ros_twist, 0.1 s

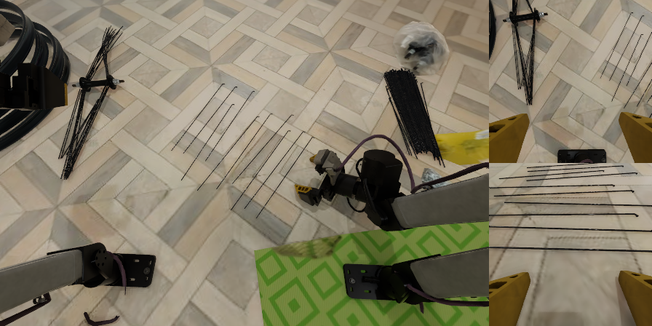R 264 -162 12, 45 75 -49, 86 -51 0, 94. L 275 371 296, 45 -1 -89, 1 -100 2, 94. Camera 53 1 553, 40 3 -91, 4 -100 -1

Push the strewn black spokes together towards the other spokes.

right_twist: {linear: {x: 0.018, y: 0.128, z: -0.007}, angular: {x: -0.03, y: 0.04, z: 0.01}}
right_gripper: {position: 0.094}
left_twist: {linear: {x: 0.000, y: 0.000, z: 0.000}, angular: {x: 0.00, y: 0.00, z: 0.00}}
left_gripper: {position: 0.094}
